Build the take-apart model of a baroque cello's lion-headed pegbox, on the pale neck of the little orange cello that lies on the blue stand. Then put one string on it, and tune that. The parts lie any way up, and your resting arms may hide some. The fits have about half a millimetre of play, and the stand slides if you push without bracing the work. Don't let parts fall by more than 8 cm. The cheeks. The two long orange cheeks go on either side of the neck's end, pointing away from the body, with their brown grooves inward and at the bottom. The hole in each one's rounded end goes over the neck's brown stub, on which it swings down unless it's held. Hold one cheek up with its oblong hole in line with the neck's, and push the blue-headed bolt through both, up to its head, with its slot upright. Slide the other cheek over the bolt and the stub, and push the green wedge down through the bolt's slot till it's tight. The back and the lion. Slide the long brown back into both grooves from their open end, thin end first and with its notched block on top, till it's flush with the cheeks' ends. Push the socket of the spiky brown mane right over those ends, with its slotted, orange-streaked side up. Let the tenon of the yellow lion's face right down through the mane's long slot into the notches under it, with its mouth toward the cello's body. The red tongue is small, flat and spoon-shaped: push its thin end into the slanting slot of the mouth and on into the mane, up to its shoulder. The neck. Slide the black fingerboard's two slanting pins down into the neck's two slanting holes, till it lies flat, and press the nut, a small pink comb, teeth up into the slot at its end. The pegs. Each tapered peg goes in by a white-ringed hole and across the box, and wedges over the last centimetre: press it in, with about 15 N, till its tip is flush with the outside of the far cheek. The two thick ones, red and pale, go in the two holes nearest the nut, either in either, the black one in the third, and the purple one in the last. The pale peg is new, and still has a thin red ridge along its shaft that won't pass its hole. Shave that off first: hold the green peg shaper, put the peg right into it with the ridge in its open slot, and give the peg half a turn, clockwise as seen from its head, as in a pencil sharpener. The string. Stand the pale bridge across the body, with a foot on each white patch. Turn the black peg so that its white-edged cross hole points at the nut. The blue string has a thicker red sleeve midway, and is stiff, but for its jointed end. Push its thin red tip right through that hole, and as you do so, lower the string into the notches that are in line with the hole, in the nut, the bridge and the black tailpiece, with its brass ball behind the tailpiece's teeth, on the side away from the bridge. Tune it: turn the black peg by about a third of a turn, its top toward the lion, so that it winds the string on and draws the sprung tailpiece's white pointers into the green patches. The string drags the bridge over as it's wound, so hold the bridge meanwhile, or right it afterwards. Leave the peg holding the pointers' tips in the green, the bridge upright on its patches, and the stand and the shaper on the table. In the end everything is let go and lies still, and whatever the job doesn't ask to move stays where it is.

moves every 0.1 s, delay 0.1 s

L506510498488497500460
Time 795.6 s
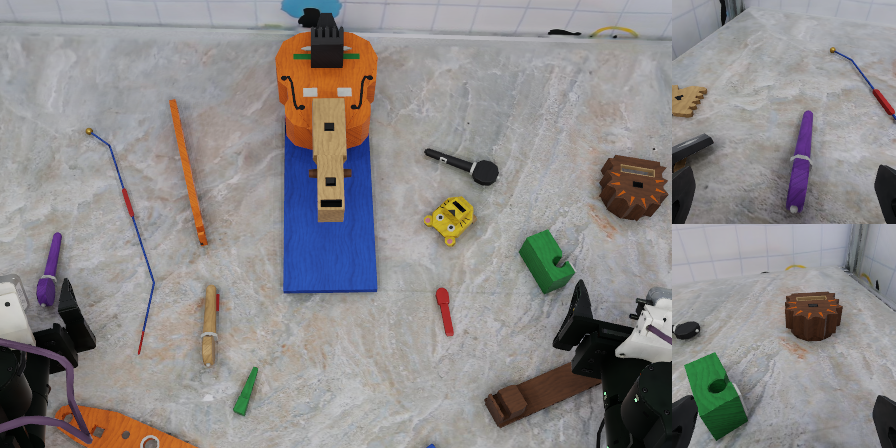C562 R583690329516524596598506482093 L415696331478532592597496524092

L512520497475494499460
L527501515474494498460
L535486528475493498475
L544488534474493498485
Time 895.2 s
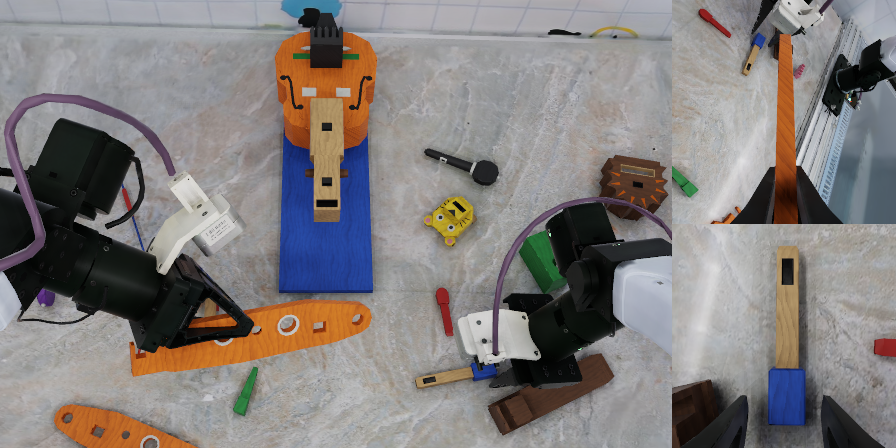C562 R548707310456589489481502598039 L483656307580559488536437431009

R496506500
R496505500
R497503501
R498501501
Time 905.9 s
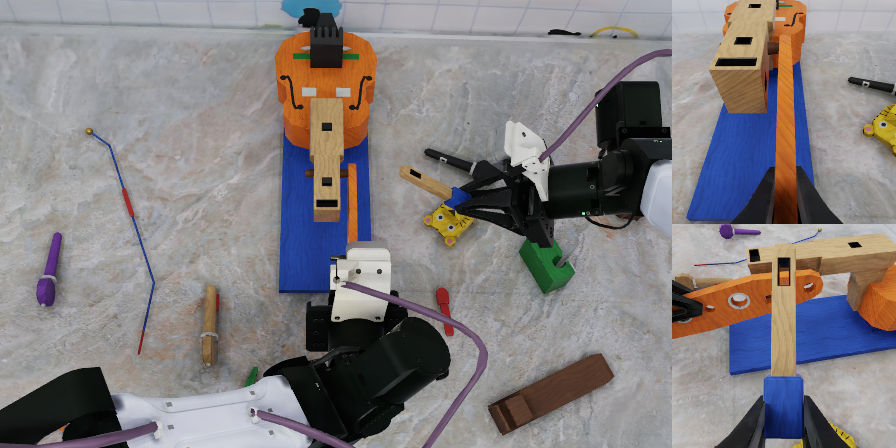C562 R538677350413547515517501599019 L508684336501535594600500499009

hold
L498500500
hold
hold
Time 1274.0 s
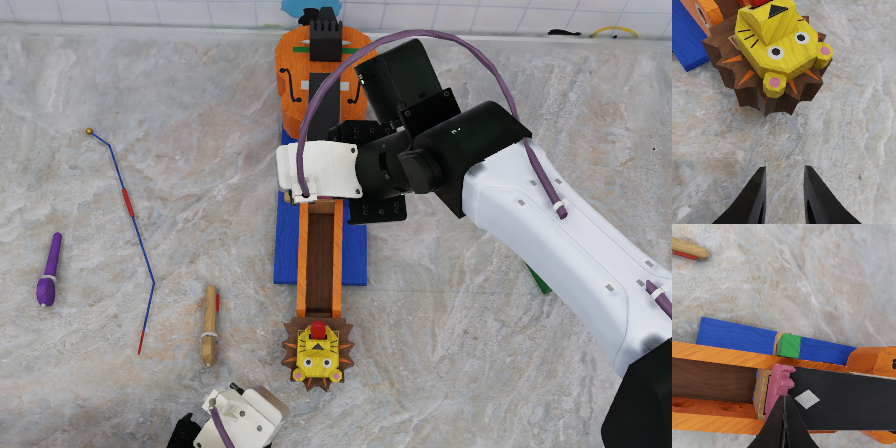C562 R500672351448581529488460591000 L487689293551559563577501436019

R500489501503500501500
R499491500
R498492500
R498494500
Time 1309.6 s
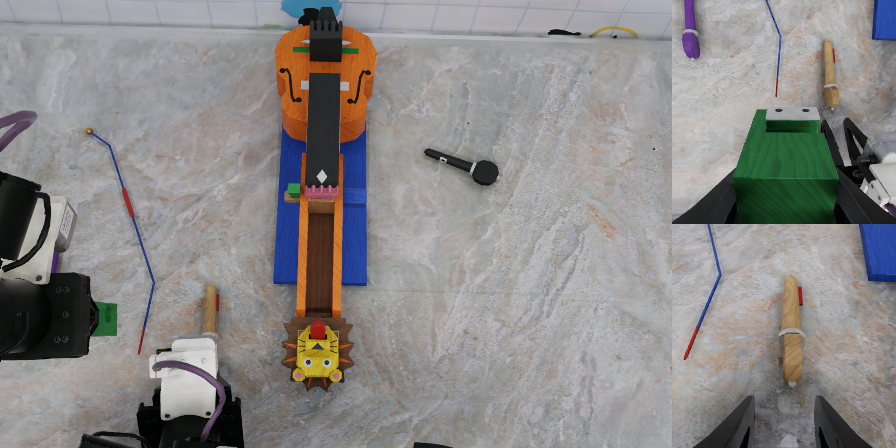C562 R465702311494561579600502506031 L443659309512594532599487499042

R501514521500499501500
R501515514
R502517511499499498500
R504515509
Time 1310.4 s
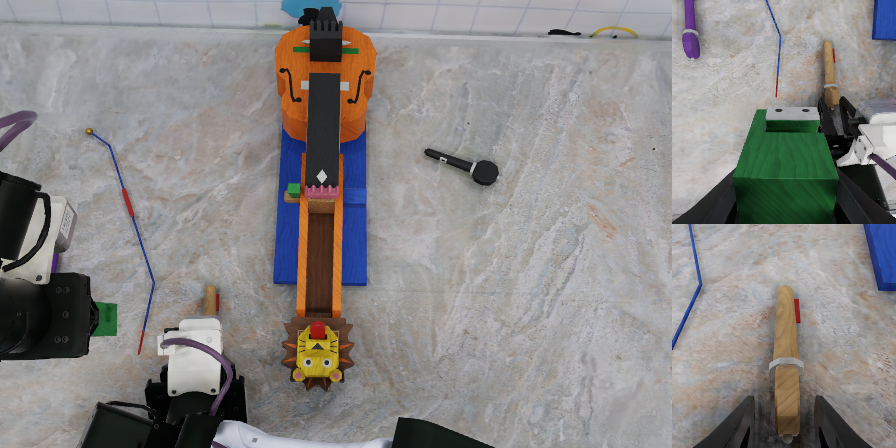C562 R466705316495560580600501505031 L443659309512594532599487499042

R501504506
R502504505
R501505502
R501505499
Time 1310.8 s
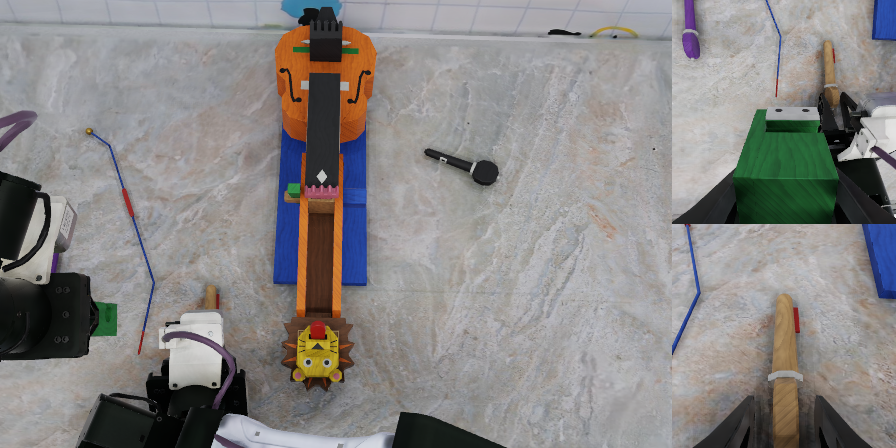C562 R466706318495560580600501505031 L443659309512594532599487499042

R500503498
R500502498
hold
hold
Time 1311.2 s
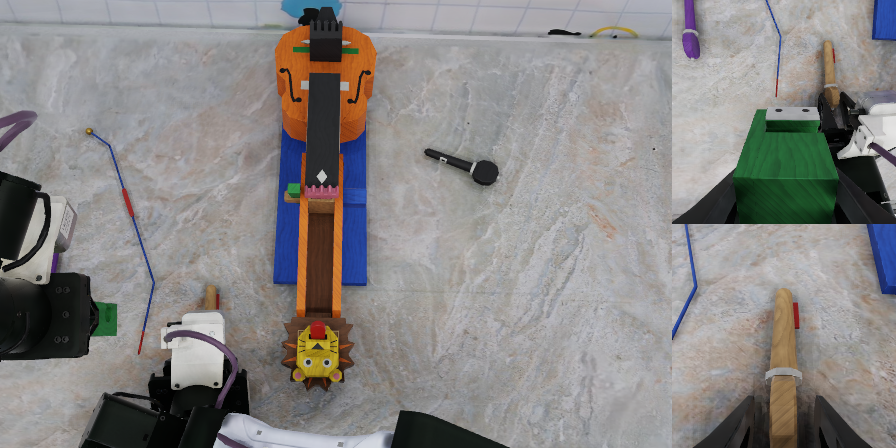C562 R466707317495561579600501506031 L443659309512594532599487499042

hold
R500500499500500500469
R500500499500500500469
R500499499500500500488
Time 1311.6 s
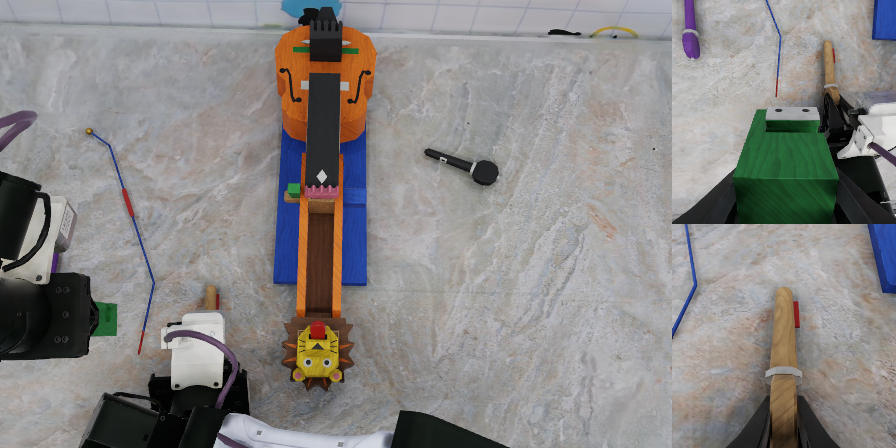C562 R466707317495561579600501506010 L443659309512594532599487499042

R500499500500500500490
R500499500500500500490
R500500499500500500490
R500499500
hold
R502487497499499499490
R504475494499499497490
R502466496499499499490
R499455497500499501490
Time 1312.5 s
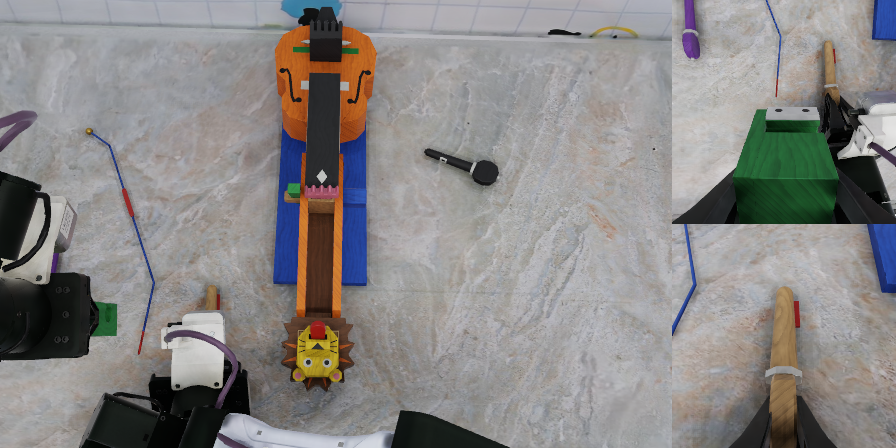C562 R467706317496562578600499506011 L443659309512594532599487499042

R495456499501499503490
R493459500502499505490
R494466500502500504490
R496472500501500503490
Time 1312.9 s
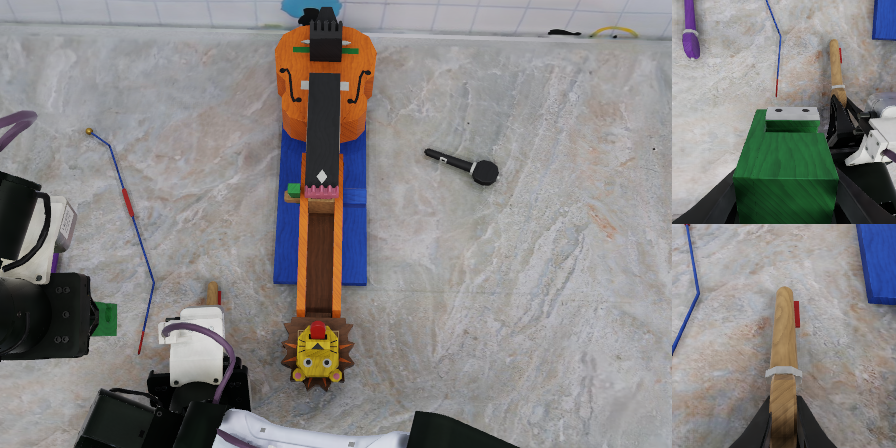C562 R467702317496562578600499506011 L443659309512594532599487499042

R495473500501500504490
R495473500501500504490
R495475500502500504490
R496481500501500504490
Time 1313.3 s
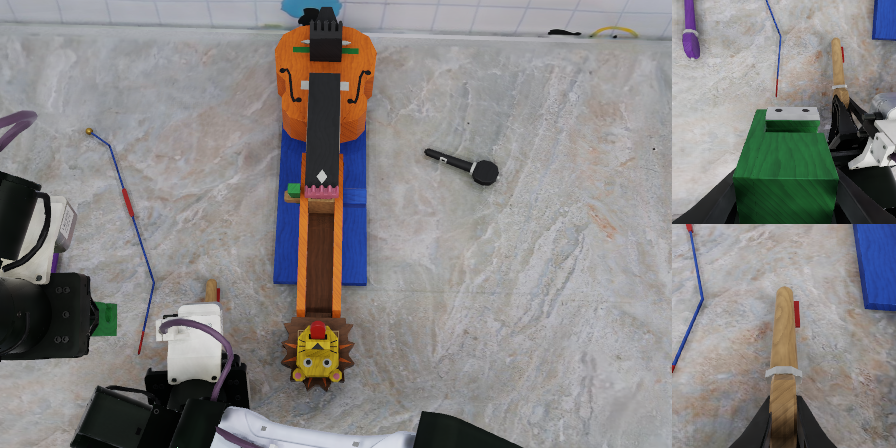C562 R466697317495562578600501506011 L443659309512594532599487499042

R499490501
hold
R501504500
R500504500
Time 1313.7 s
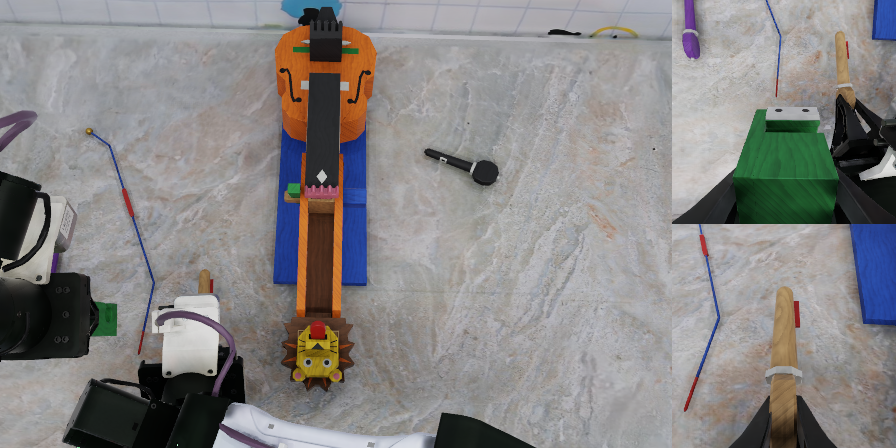C562 R466694317494561579600503506011 L443659309512594532599487499042

R500504500
R500504500
R500504500
R500504500
R501504500
R501504500
R501504499
R501504499
R501504499
R501504500
R501504500
R501504500
R501504500
R513494496498490490490 L507495511500504498490
R525485492496481481490 L513489521499508496490
R540465480494472474490 L524482537498513493490
R545439472493467475490 L533478545497518491490
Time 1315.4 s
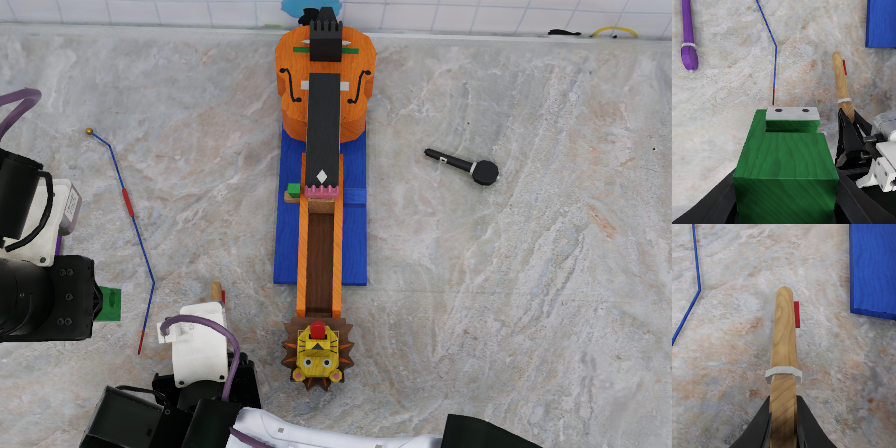C562 R473696313495567574597486520011 L445656316515594532599486495042

R551425468493466475490 L547478547498523487490
R555429464493466474490 L557480545499527484490
R558441462492465470490 L569488528500532481490
R561451461491464467490 L579495515501536479490
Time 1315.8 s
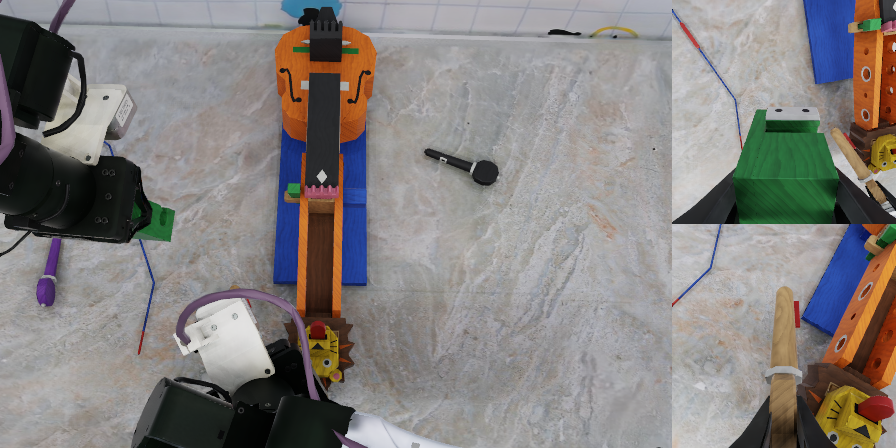C562 R489668303485573566579469552011 L461649335535590526592473471042

R561453469490462467490 L583504495501537478490
R558446476491461470490 L583507489503535477490
R552442497494469482490 L572508488503530479490
R552444517497479492490 L562513488501526482490
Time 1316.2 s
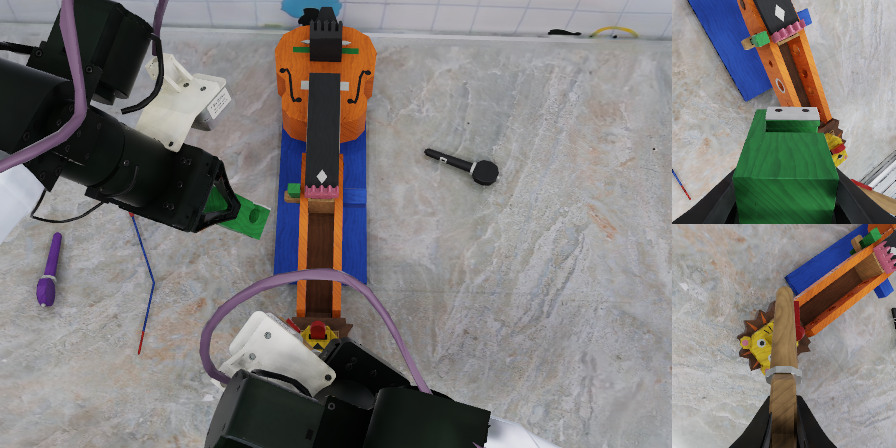C562 R505652298485582556550458575011 L482651333556582512573459445042

R544461532500489498490 L547513494500520486490
R531473538501494502490 L537512497499516489490
R511489529501496502490 L525509498499511492490
R496496522501497503490 L517506497499507495490
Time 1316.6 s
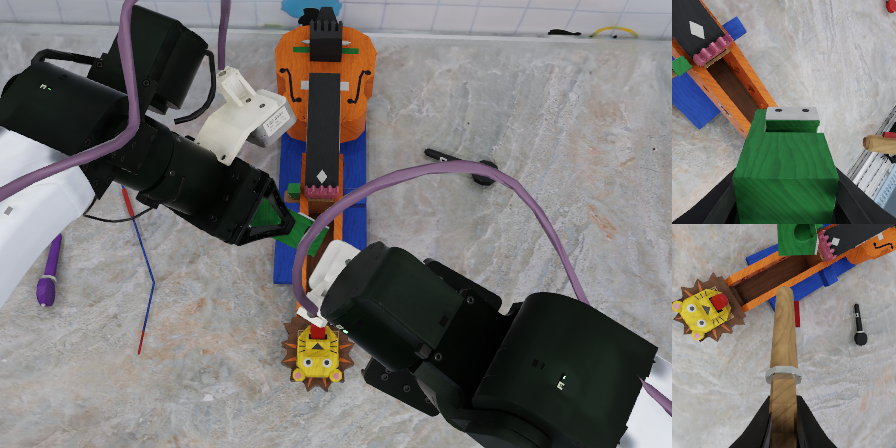C562 R518647309488583554549457576011 L490654333562579505563454438042

R487495513502497505490 L514502496499505495490
R485494510502497506490 L513501495499505496490
R487491507503497507490 L512501496499505496490
R488489506503498507490 L512501496500505496490
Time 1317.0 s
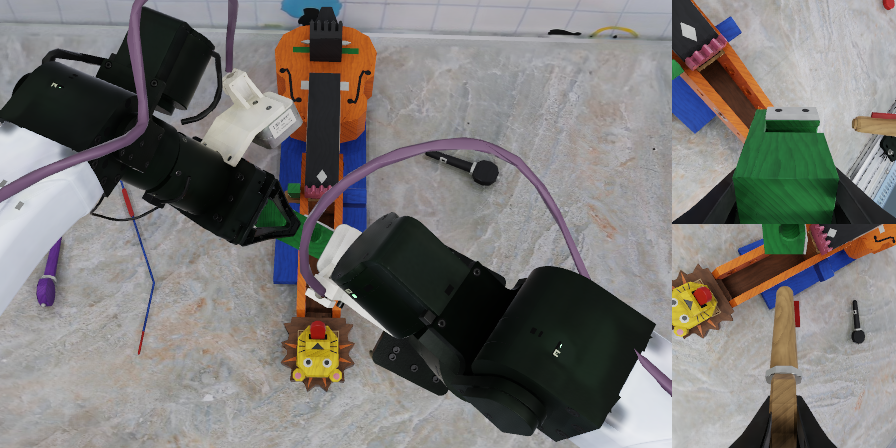C562 R518649310488584553547457577011 L490654332562578504562453437042

R489489506503498507490 L510501497500504496490
R490490506503499506490 L507500498500502497490
R491490506503499506490 L503502499
R494491505502499504490 L501503499
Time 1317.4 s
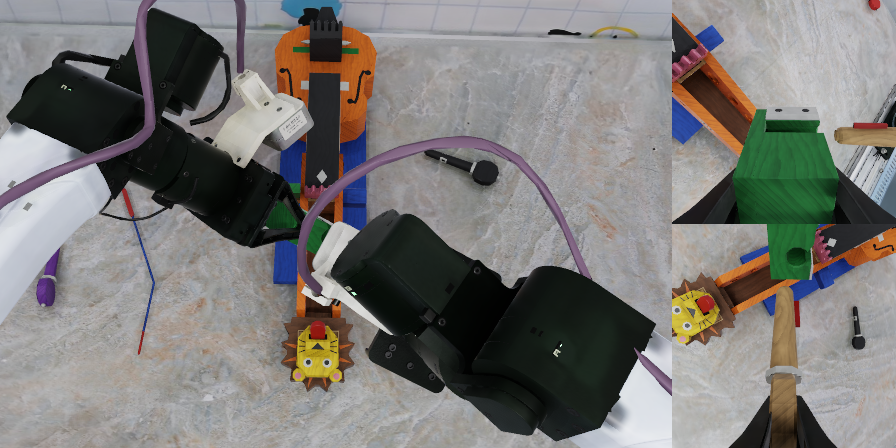C562 R516648311485583554547458577011 L493654332565576502558452435042

R496494503501500503490 L499504498
R498496501 L499504498
L499503499
hold
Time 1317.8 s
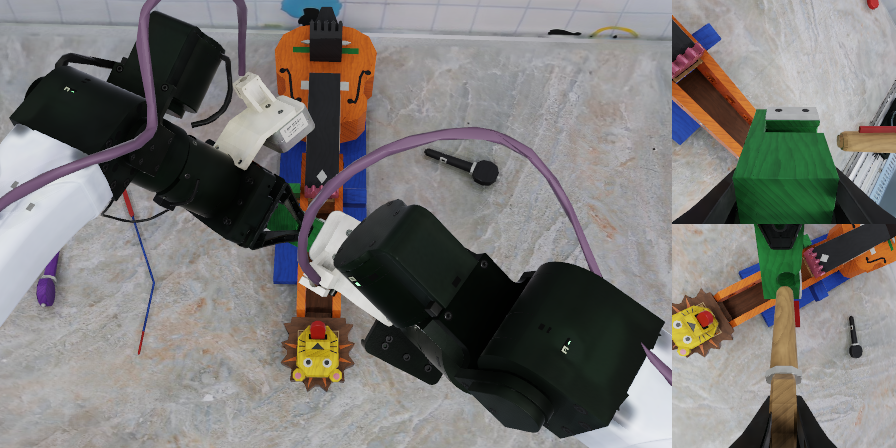C562 R515646312482581555548458577011 L493655332565576501558451435042

hold
hold
hold
R501502500
R501502499
R501502499
hold
R501502499
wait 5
R499502502
R497503504501500500490
R497505505
R497505506
R497504505
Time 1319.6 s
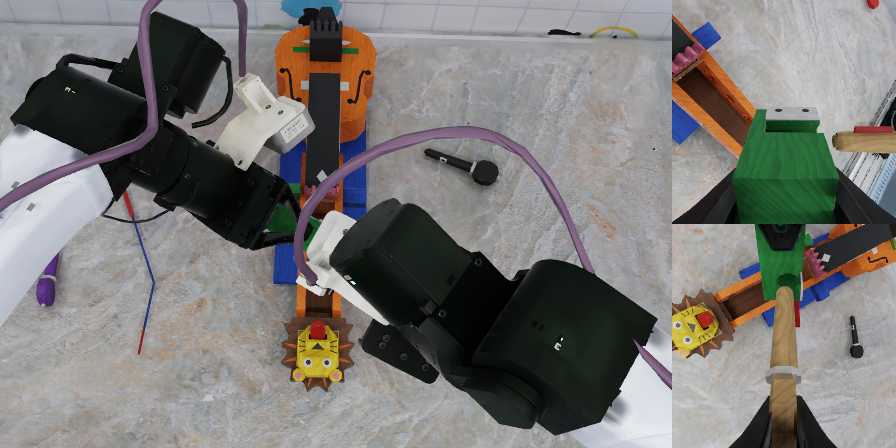C562 R514646312482581555548458577011 L493655332565576501558451435042

R498504505
R499505504
R499505504
R499505504
R499505504
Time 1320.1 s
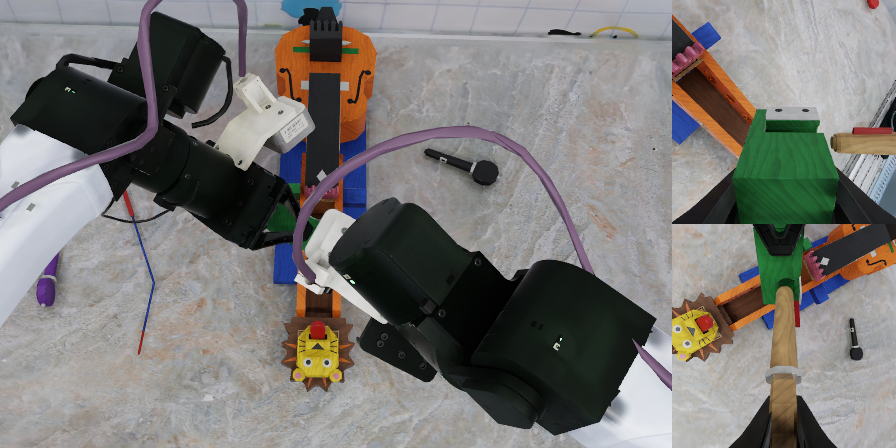C562 R514646313482581556548458577011 L493655332565576501558451435042

R499504503
R499502502
R500500502
hold
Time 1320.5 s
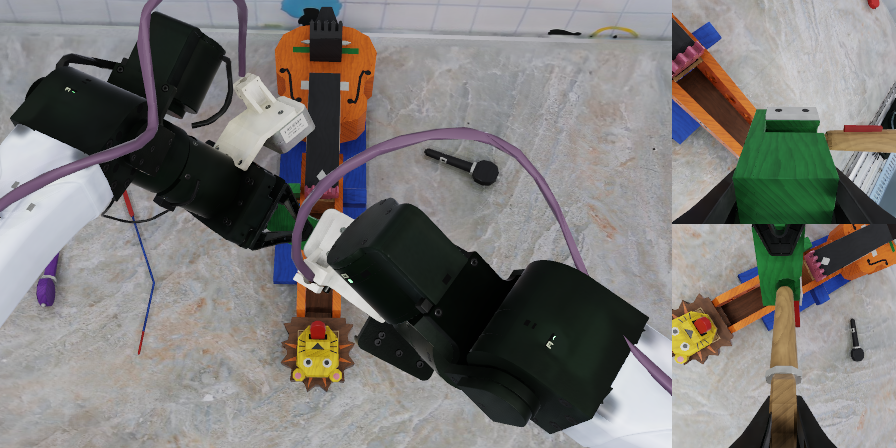C562 R513647313482581556549458576011 L493655332565576502558451435042

hold
hold
hold
R499501500
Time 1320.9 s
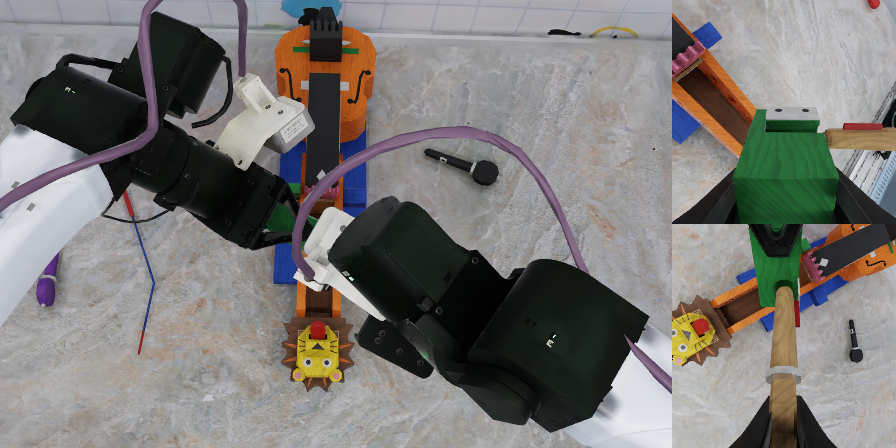C562 R514647314482581556549458576011 L493655332565576502558451435042

R498501501
R498501501
R499501501
hold
hold
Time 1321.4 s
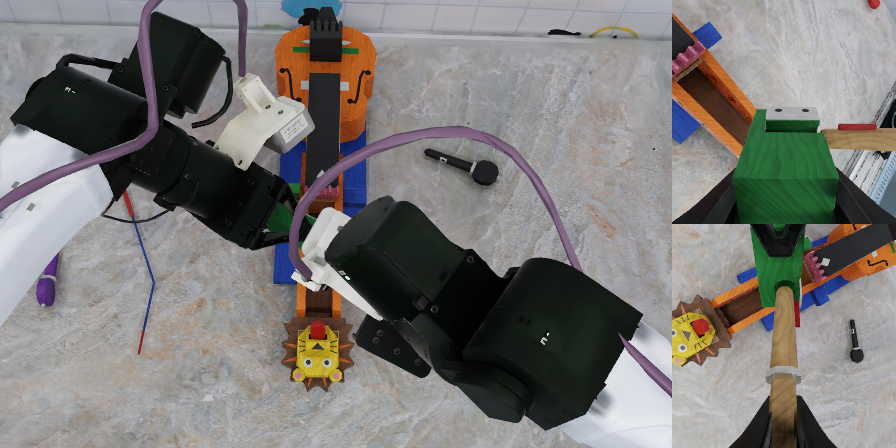C562 R513648314482581556548458577011 L493655332565576502558451435042

hold
hold
R499500501
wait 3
R498501502
R496501504
R494503507
R492505509
R494503507
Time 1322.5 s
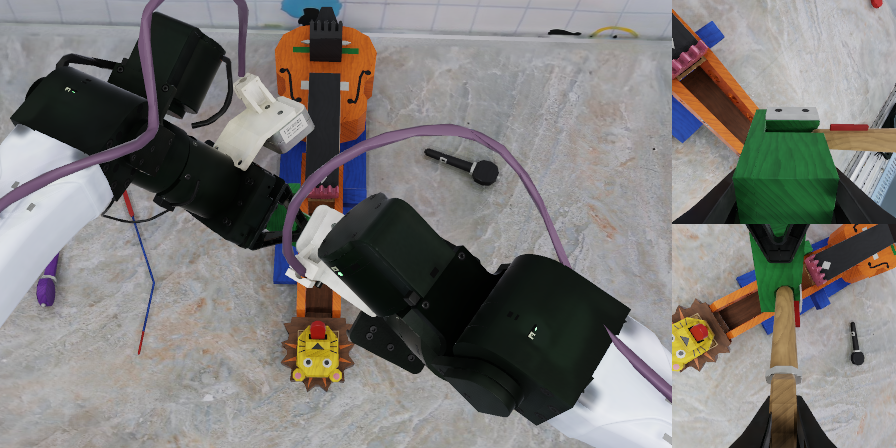C562 R512649316482581556548457576011 L493655332565576502559452435042

R497501504
hold
hold
hold
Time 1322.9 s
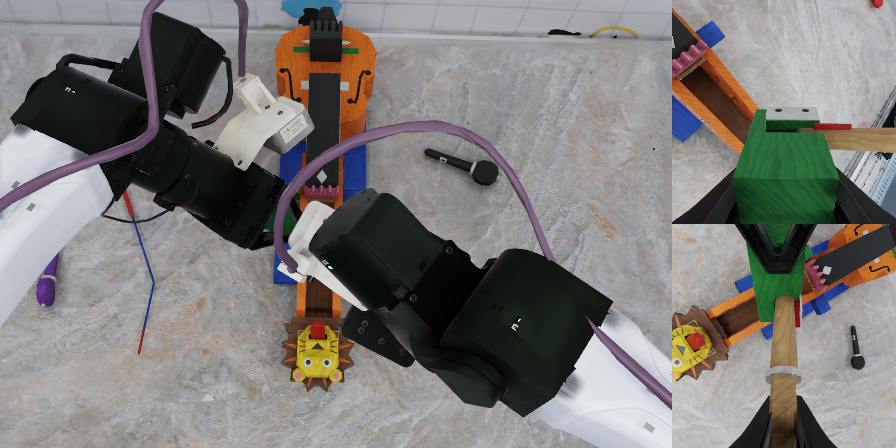C562 R511650317482581556548457577011 L493655332565576502559452435042

hold
hold
hold
hold
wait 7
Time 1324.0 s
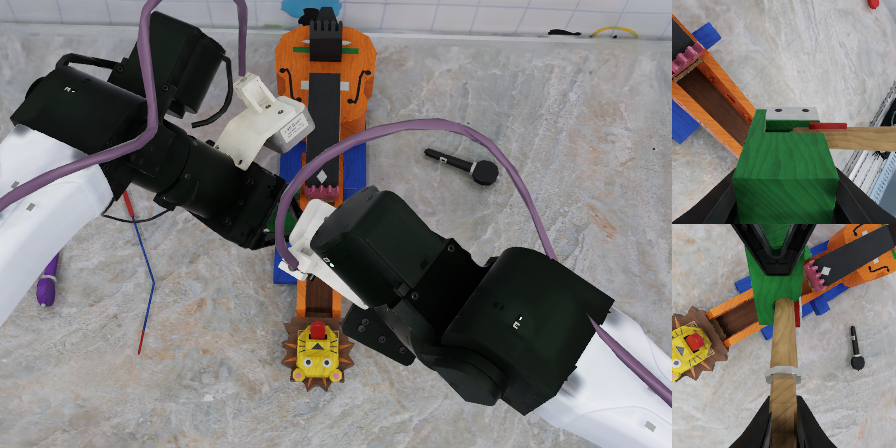C562 R511650317482581556549457576011 L493654332565576501558451435042

hold
hold
R497501502 L499501500
R494503505 L500500499
R491504507500499501490 L501499498499501499490
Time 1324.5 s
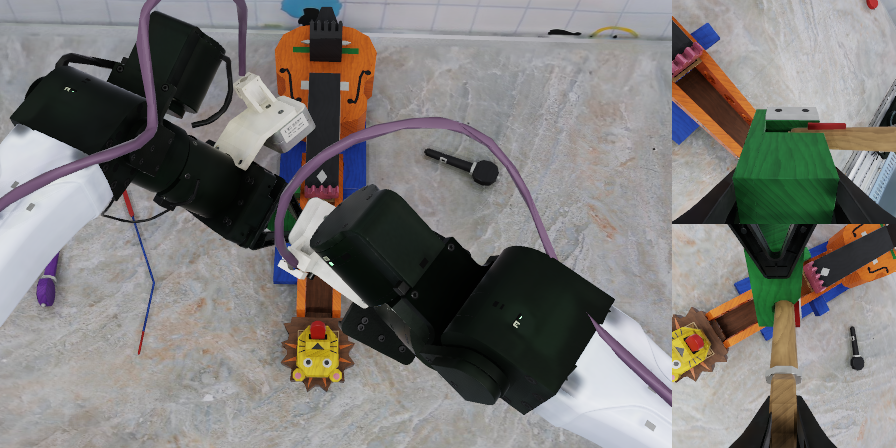C562 R510650318482581556548458577011 L493654332565576501558451435042

R490505508 L502498496
R489505509 L504496494499502497490
R487505511 L505494493498503496490
R487505508500500503490 L508492493499503495490
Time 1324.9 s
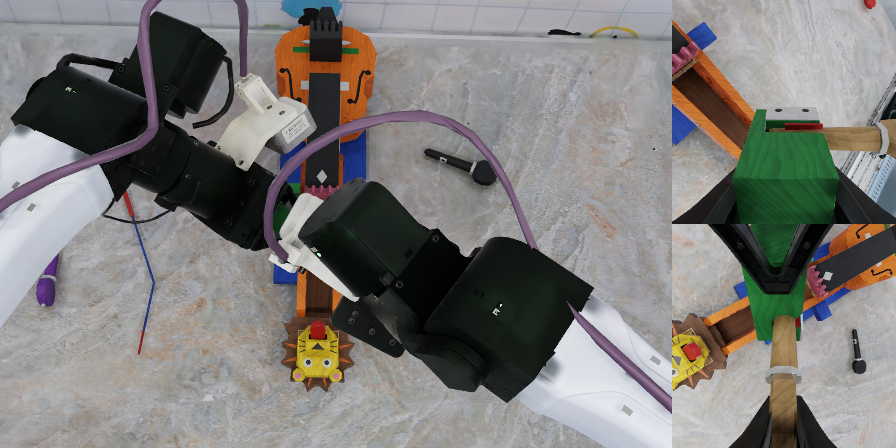C562 R508652320483581556548458577011 L494654331566575501558450435042

R488504505500500504490 L510489492499503494490
R489505503496503508490 L510487495502502491490
R489505501492505512490 L510486499504500489490
R487505500486510519490 L511485500508498486490
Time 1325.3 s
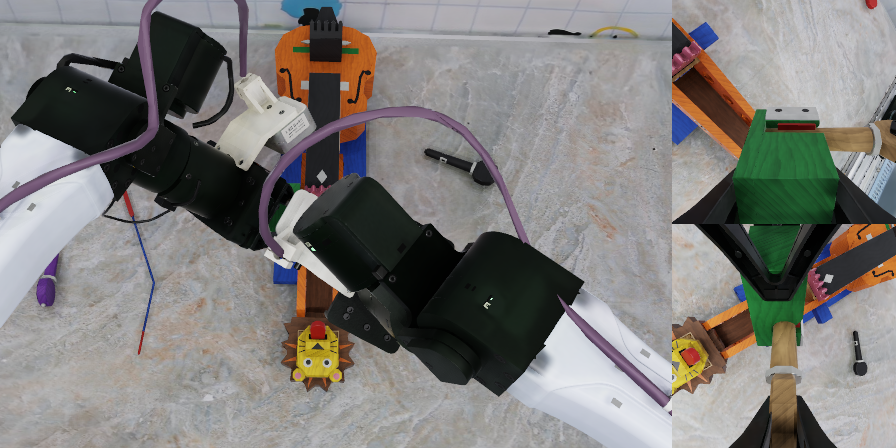C562 R508652320482582554551460577011 L494655332566575502558450435042

R485503497482513524490 L510482499511497483490
R482499497479516529490 L508477498515495481490
R481495498477518532490 L508473499517494480490
R481495499476519533490 L508473499517494479490
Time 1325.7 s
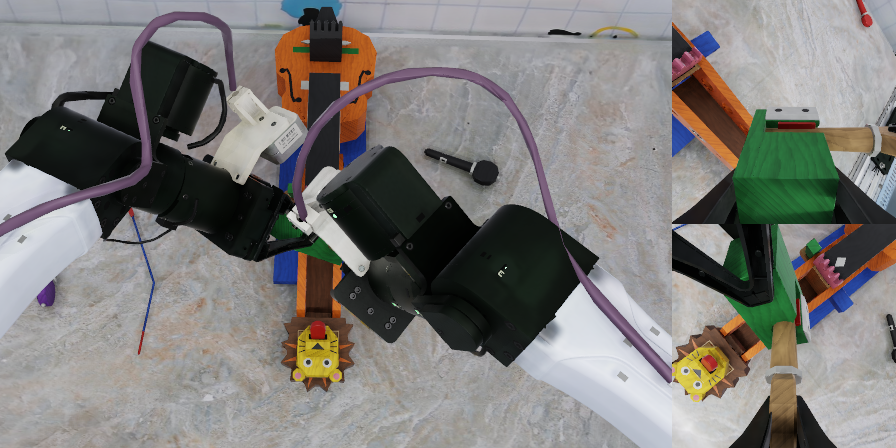C562 R509653320474587542567485573011 L494657331572568511558449436042

R481495500476520533490 L510473498517495480490
R481495501476520533490 L509473497518495480490
R481493502477520533490 L509472497519495480490
R482493504477520534490 L509471497520494480490
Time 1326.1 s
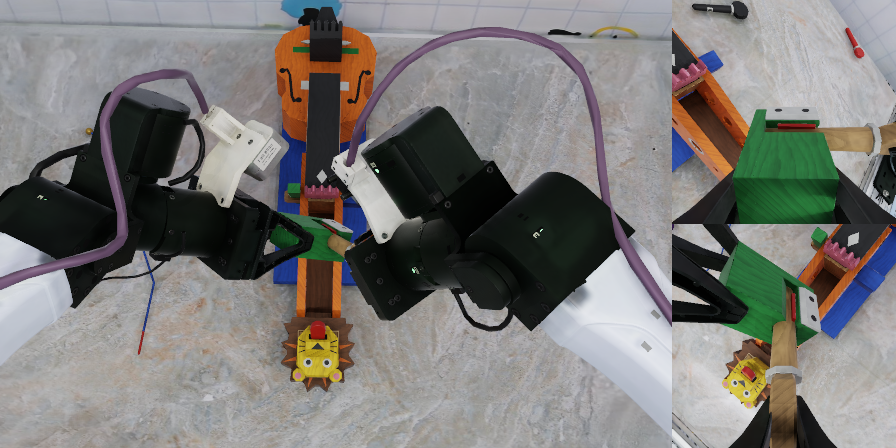C562 R508652320458586529580520556011 L493657330578557524557449436042

R483493505478520534490 L509471498520494480490
R484492505478520534490 L510469497521494480490
R486489506479521533490 L510465496523495479490
R486486507480521534490 L509462496524494479490
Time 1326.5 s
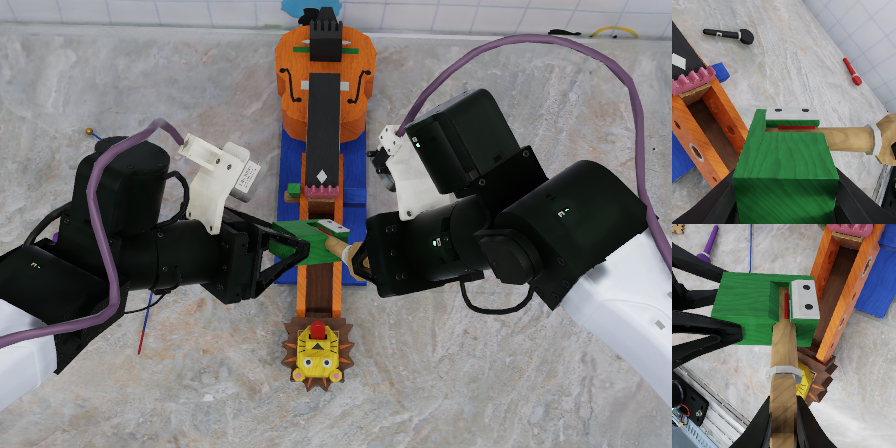C562 R508653321442579518580552529011 L493660329581547536558447438042

R487485508480522534490 L508460496525494479490
R488485509481522533490 L508459495525494479490
R489484510481522533490 L507458495526494479490
R490483510481523533490 L506456494527493478490
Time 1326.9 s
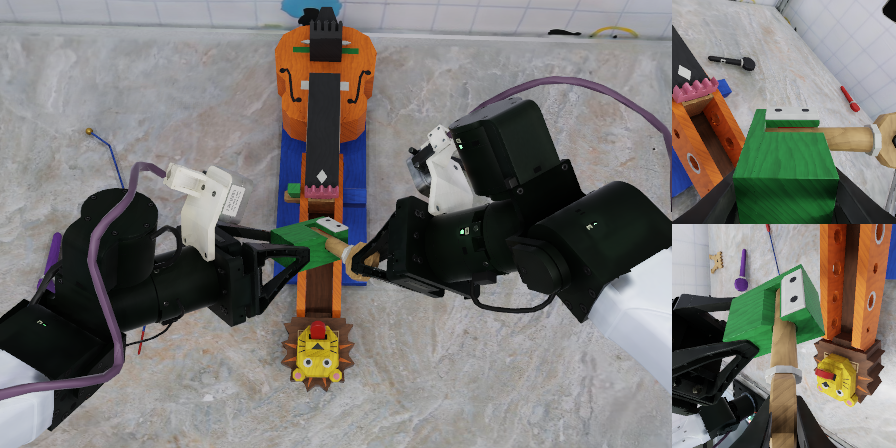C562 R508653321427566516566575497011 L493661328582533547558447438042

R491483511480523533490 L506455493527493478490
R492483511480523533490 L505454492527493478490
R493482511480523533490 L504454492528493478490
R494486510481522530490 L504458490526494479490
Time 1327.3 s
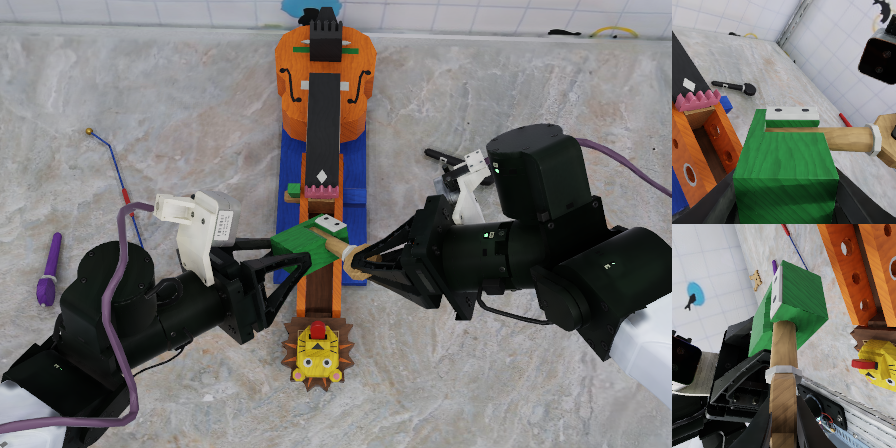C562 R508652321414546521537585463011 L493661328579517559558448438042

R497489508483520526490 L506461490524495480490
R497494506487516520490 L507467490520497484490
R497497502490512515490 L507471489518499487490
R496497500495507510490 L503476493514499491490
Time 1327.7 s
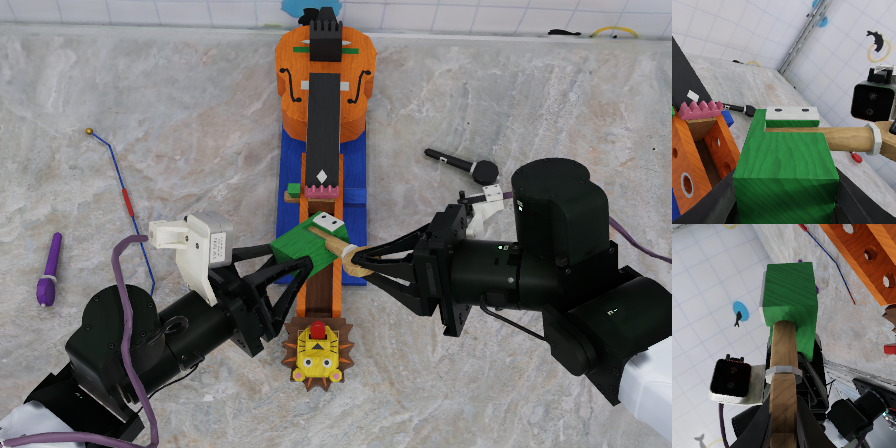C562 R508653322411536527518583448011 L493662328576508564558448438042

R497497499499503506490 L499482496511498495490
R497494498501501505490 L497486498509497497490
R497493496503500504490 L495491499507496498490
R498494496503500504490 L495492499507496498490
